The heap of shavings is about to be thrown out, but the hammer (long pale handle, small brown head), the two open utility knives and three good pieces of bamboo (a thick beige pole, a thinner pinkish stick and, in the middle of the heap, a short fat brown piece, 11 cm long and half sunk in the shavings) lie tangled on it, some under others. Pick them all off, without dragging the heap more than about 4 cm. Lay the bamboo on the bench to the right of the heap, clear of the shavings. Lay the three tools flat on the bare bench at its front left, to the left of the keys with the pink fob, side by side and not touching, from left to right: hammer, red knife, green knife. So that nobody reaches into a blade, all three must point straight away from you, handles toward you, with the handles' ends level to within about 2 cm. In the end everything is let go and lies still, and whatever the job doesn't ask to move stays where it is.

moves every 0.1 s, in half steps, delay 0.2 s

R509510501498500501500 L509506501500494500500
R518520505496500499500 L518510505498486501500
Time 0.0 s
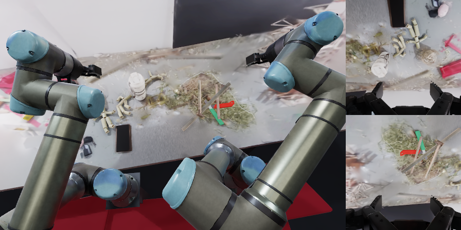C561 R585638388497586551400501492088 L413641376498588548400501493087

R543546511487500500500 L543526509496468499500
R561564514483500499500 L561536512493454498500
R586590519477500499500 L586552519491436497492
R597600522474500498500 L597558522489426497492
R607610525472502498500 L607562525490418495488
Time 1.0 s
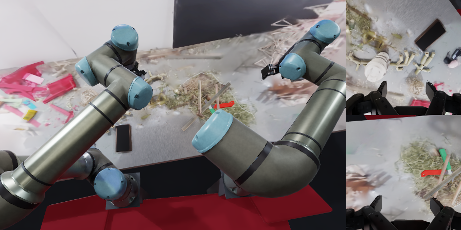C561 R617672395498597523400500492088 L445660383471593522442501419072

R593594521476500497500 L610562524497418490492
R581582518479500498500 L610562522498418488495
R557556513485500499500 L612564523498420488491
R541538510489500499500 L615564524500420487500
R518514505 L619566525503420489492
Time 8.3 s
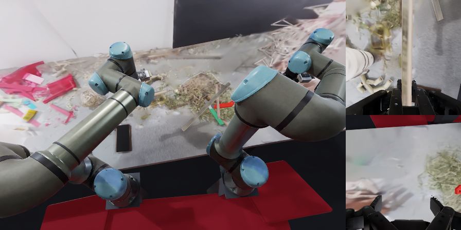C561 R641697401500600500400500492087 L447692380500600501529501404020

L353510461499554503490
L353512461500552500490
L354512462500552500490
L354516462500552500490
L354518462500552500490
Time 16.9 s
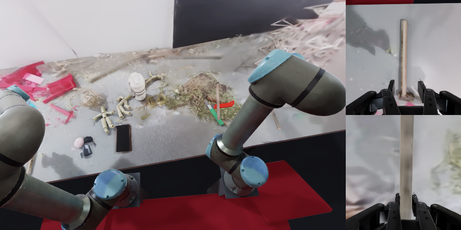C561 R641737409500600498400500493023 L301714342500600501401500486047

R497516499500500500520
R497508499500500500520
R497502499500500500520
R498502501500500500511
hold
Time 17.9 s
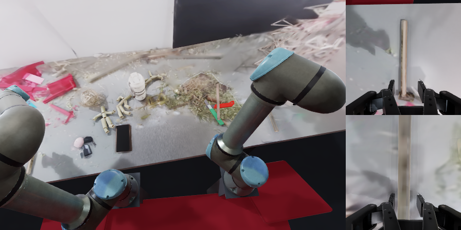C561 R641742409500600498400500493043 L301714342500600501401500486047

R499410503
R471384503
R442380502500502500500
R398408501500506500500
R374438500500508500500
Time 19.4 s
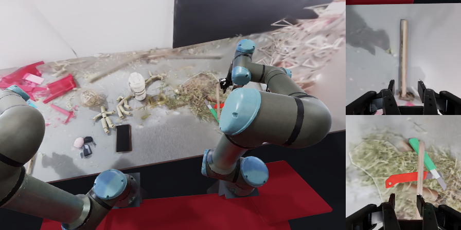C561 R574715408500600498400500505043 L301714342500600501401500486047

R479504500
R490500501
hold
hold
R501512497502500499493
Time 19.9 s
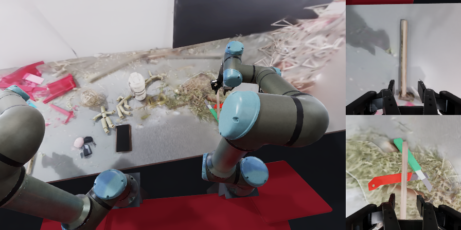C561 R565717407500600498400500507043 L301714342500600501401500486047

R501526496502500499493
R501558489500502500490
R501578489
R501572491
R501550496
R501530497
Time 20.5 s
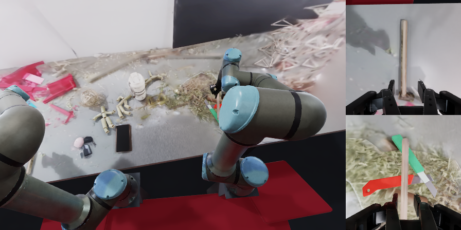C561 R565727406500600499400500507032 L301714342500600501401500486047

R501526497
R501522497
R501522497
R499514498
R500508500
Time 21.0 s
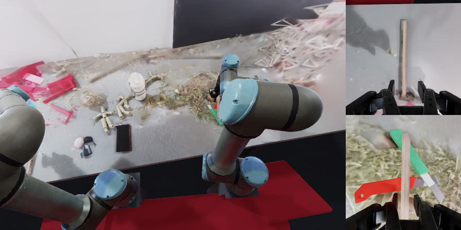C561 R565734406500600499400500507032 L301714342500600501401500486047

R500502500500500500468
R500502500500500500468
R500500500502500499470
R499500498500500500485
R501490497500500500485
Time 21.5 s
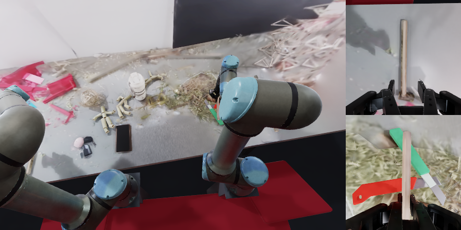C561 R565735406500600499400500508016 L301714342500600501401500486047

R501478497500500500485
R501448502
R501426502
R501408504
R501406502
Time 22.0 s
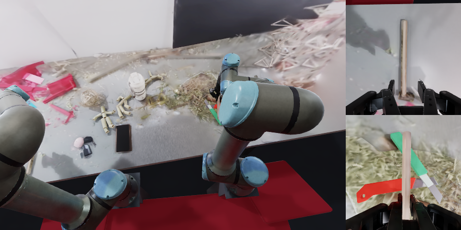C561 R565730405500600498400500508015 L301714342500600501401500486047

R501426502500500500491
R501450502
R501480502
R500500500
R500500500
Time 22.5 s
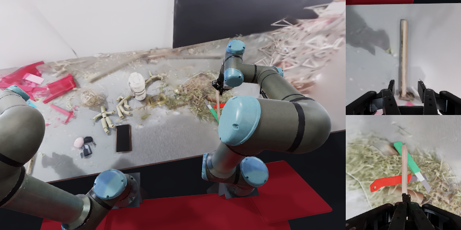C561 R565713405500600498400500508001 L301714342500600501401500486047

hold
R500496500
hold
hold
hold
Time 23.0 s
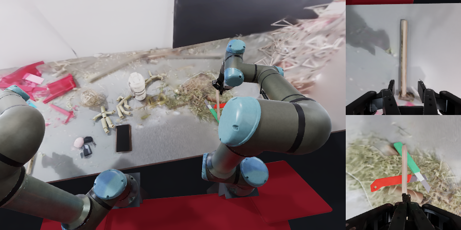C561 R565713405500600498400500508001 L301714342500600501401500486047

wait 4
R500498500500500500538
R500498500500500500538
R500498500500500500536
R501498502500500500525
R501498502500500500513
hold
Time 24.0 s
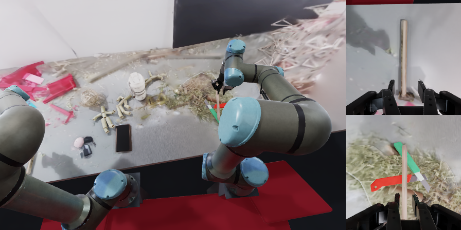C561 R565713405500600499400500508031 L301714342500600501401500486047

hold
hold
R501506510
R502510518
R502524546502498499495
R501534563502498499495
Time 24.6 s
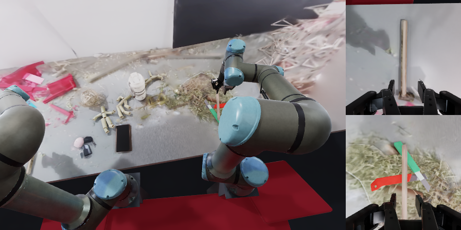C561 R565713406500600498400500508039 L301714342500600501401500486047

R503560570500498500493
R503578562
R503580535
R500570513
R499548498
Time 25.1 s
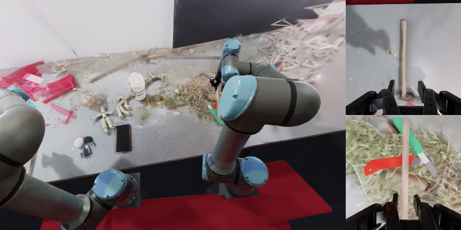C561 R566725419500600499400500507031 L301714342500600501401500486047

R499534498
R499522498
R499522498
R499520498
R499520498
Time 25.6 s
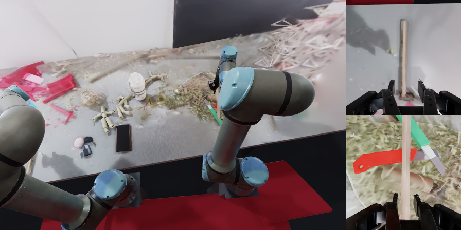C561 R566734420500600499400500507031 L301714342500600501401500486047

R499512498
R499508498
R499502498500498500469
R499502498500498500469
R499502498500498500471
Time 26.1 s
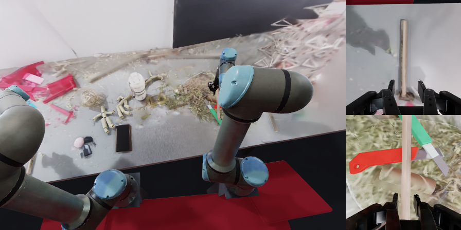C561 R566737420500600499400500507031 L301714342500600501401500486047

R499500498500500500485
R499490498500500500485
R499478498500500500485
R500448500
R501424502
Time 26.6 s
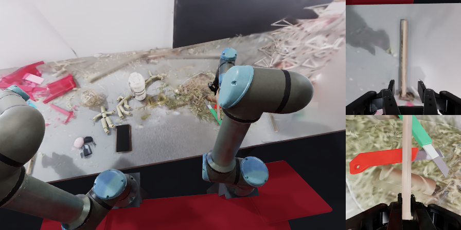C561 R566736420500600499400500506016 L301714342500600501401500486047

R501406502
R501404502
R501426502
R501450502
R501478502
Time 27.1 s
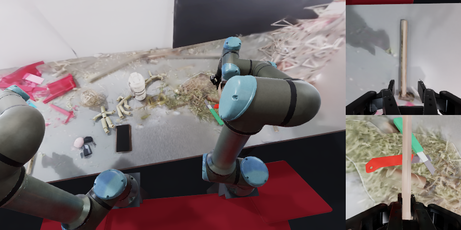C561 R566719420500600499400500506016 L301714342500600501401500486047

R501488504
R501496502
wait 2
R512498505 L511496503
R526498509 L525494505500498500500
R560496519498498501490 L561488512499496498500
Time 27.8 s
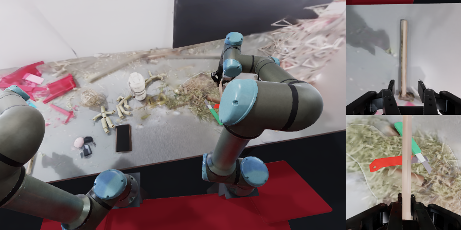C561 R566715420500600499400500506016 L301714342500600501401500486047

R584498526498496501490 L587482516
R618496534498494501490 L621474525497494497500
R634496537497494499490 L636470526497494497500
R647494541496494499490 L648468529497492497500
R646496542496492499490 L647468527497494497500
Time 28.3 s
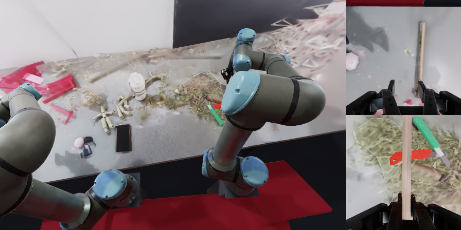C561 R584714425500600498400500503016 L319710346501600500401501483047

R646498542496492501490 L650470528497494497500
R646500542496494499490 L649470526499494496500
R647504541496494499490 L649472526499492496500
R647506539496494499490 L649472526499492496500
R647514539496494501490 L650474528497494497500
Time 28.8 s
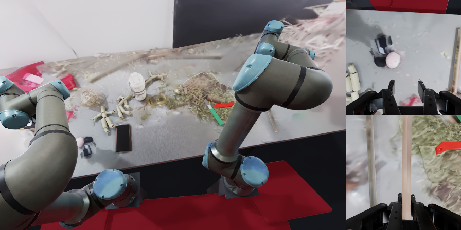C561 R617713435500600495400500498016 L353703352504600499403503477047

R643522541498494501490 L649476526497494497500
R627556535 L650478528497494497500
R610584530497496499490 L649480526497492497500
R564610517 L651482527497492497500
R530618509 L651484526497492497500
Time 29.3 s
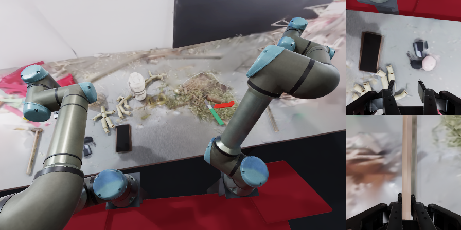C561 R648719444500600493400500494016 L387697358506600497404505472047

R502598499 L651486526499494496495
R501574497 L651488526499494496495
R501542497 L651492526499494496495
R501532497 L651492527497492497500
R501516497500500500521 L651494527497492497500
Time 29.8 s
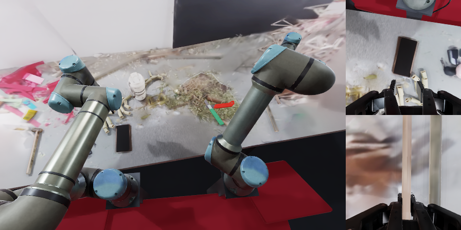C561 R654740446501600493400500493016 L422693364509599496406507466042

R499510498500500500521 L652494529497492497500
R499504498500500500521 L651500527499494496500
R499502498498500501511 L651502527499494496500
R499490498 L651510527499494496500
R500478500 L652512529499492496500
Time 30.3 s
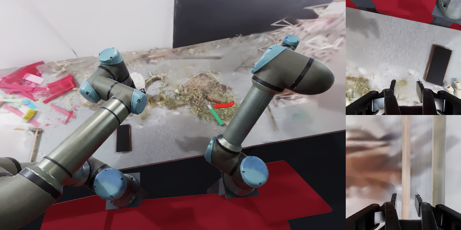C561 R654743446501600493400500493036 L456692370512599495409509460042

R500444500 L651520527499494496500
R502416499 L651524526499494496500
R496394468 L649532526497494497500
R492392435 L647536527497494497500
R486402397 L646544525499494496500
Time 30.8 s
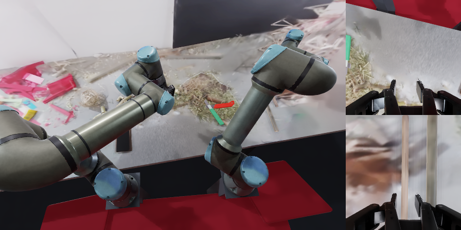C561 R654732445500600492400500493036 L490696377515599494411511455042

R483418381 L646548525499494498500
R483430373 L642556524499494498500
R483430373 L641558527
R486438389 L638566523499496496500
R488446403 L638568523
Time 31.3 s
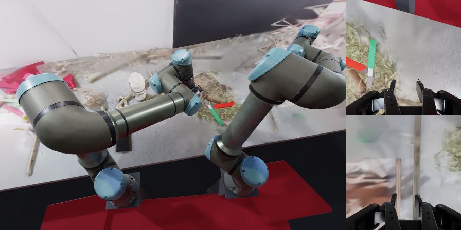C561 R651712421500600492400500493036 L524707383518598494414512451042

R492464435 L619564519499496498500
R494476456 L604558517499496498500
R498490480 L569542512
R499496490 L549530508
L521512502
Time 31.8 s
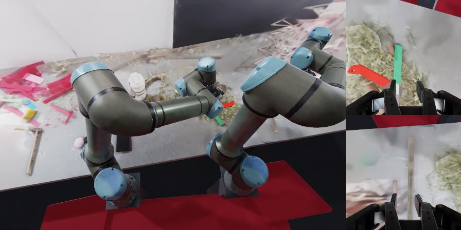C561 R648702404501600492400500493036 L551721388520598494416514448042

L511506501
hold
hold
L506514498503500501495
L508528498505500503495
L511556496506500505495
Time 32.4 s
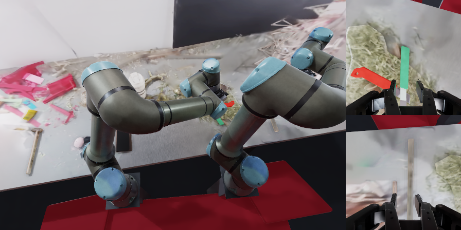C561 R648702404501600492400500493036 L555723388520598494416514448041

L513572496506498505500
L513566496
L508546498
L504530499
L504526499
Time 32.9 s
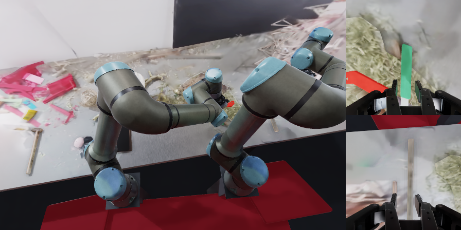C561 R648702404501600492400500493036 L558735388518598498416514448036

L503522497
L501522497
L501514497
L500508500
L500502500501500502464
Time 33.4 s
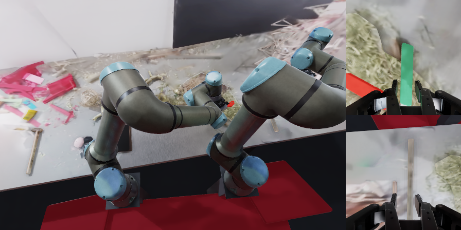C561 R648702404501600492400500493036 L559740388518598498416514448036

L500500500501500502464
L500500500500500500466
L499500498500500500476
L500490500500500500477
L498480501500500500477
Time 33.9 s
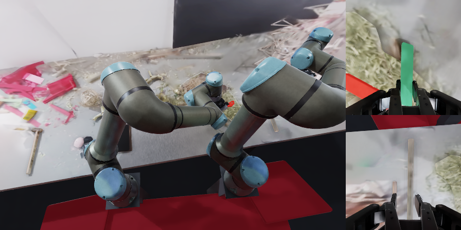C561 R648702404501600492400500493036 L559740388517598498416514448023

L500448500
L502422499
L501404502
L501402502
L501424502
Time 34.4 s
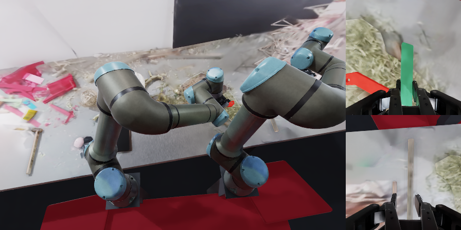C561 R648702404501600492400500493036 L558731387517598498416514448023

L501448502
L501478502
L500488500
L500496500
L500496500
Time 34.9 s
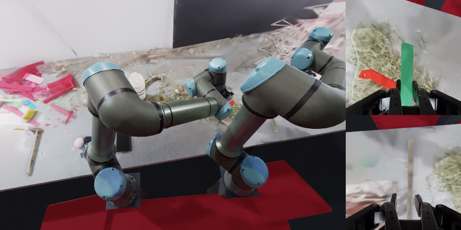C561 R648702404501600492400500493036 L559719388517598498416514448023

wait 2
L489492497
L475486493500502500490
L443474485498504501490
L420464479496506501490
L390452470496506501490
L374448467496508501490
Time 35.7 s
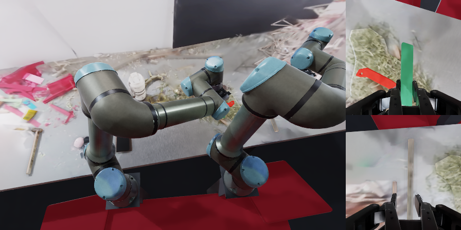C561 R648702404501600492400500493036 L552715386517598497415514449023

L362448462496508501490
L360450463496508501490
L360454461496508501490
L358456461496508501490
L358464461496508501490
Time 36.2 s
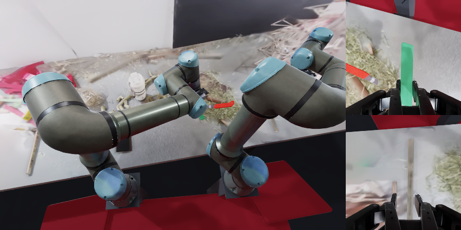C561 R648702404501600492400500493036 L523703378516598493412511454023

L356466462496508501490
L355472460496508501490
L355474460496508501490
L355482460496510501490
L353484461496510501490
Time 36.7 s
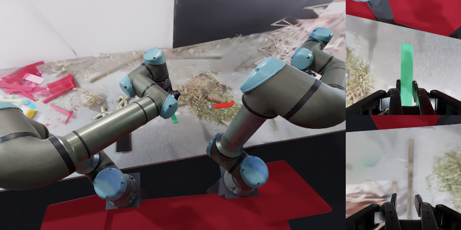C561 R648702404501600492400500493036 L490695369515598489409509459023

L353490459496510501490
L353492459496508501490
L353498459496508501490
L353502459497508503490
L353506459497508503490
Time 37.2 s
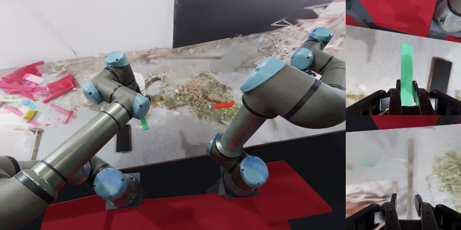C561 R648702404501600492400500493036 L456692359513598485406507466023

L353508459497508503490
L351512459496508501490
L351514459496508501490
L353518459496508501490
L353522459497508503490
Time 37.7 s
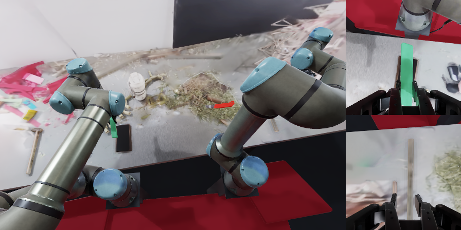C561 R648702404501600492400500493036 L422693350510598482404505472023

R490502501502494499500 L355526460497508503490
R478504503502490499500 L354530462497508503490
R446510507503478501500 L356536464496508501490
R423514508503470501500 L358540463496508501490
R390518510503456501500 L360548463496506501490
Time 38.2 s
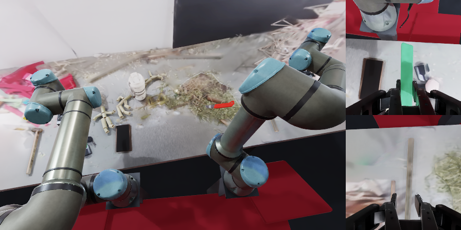C561 R646703404501600493401500489036 L388699341507597479402503478023

R374520513503448501500 L360552463499506503490
R362524514503442501500 L362558462499506503490
R359524513504442501500 L365562463499506503490
R359526513505444503500 L378580467496506501490
R359528513503446503500 L390598470496506501490
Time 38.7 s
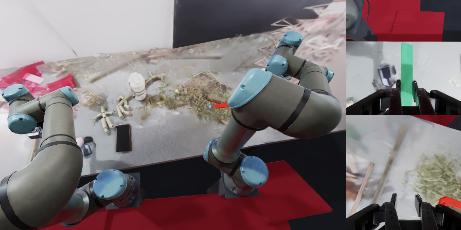C561 R619707406502600495412500453036 L356711332505597477401501483023

R362534514503448503505 L435614481
R361536513503448501505 L468622491
R363540512503450503506 L497600499
R365544511501452504500 L497574499
R383542510501460504500 L501542497
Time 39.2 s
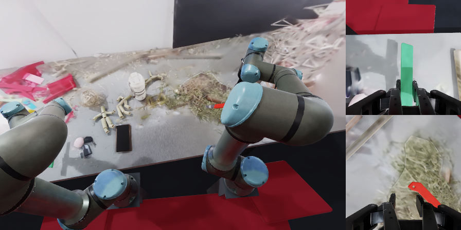C561 R587714410502600499439501421041 L339734327503597475401500486023

R400538509501466502500 L501532497
R434528504500478500500 L499516498500500500520
R455520504498486501500 L499508498500500500520
R482510502 L499502498500500500520
R492504501 L501502497500500500512
